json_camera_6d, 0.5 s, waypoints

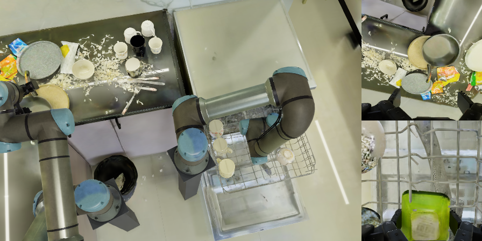R 440 110 1899, 0 36 93, -98 19 -8, 71. L -552 -91 1174, -22 -8 97, -89 43 -17, 88. Camera 1489, 0 -36 -93
{"right": {"position": [0.440, 0.110, 1.899], "rotation": [0.208, 0.911, -0.355, -0.978, 0.194, -0.075], "gripper": 0.071}, "left": {"position": [-0.552, -0.091, 1.174], "rotation": [0.406, 0.899, 0.164, -0.886, 0.431, -0.170], "gripper": 0.088}}

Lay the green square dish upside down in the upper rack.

{"right": {"position": [0.441, 0.112, 1.903], "rotation": [0.208, 0.911, -0.355, -0.978, 0.195, -0.075], "gripper": 0.086}, "left": {"position": [-0.552, -0.091, 1.174], "rotation": [0.406, 0.899, 0.164, -0.886, 0.431, -0.170], "gripper": 0.088}}
